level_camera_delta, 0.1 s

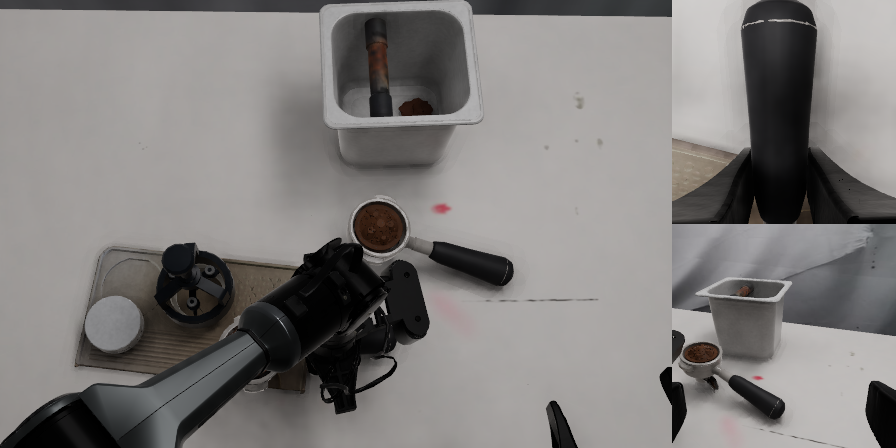R 243 701 95, -26 16 95, 96 -1 27, 100. L -11 861 177, -7 100 -1, 21 0 -98, 28. Camera 899, 0 94 35, 100 0 0

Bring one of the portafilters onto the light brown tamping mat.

L497511496498499501472
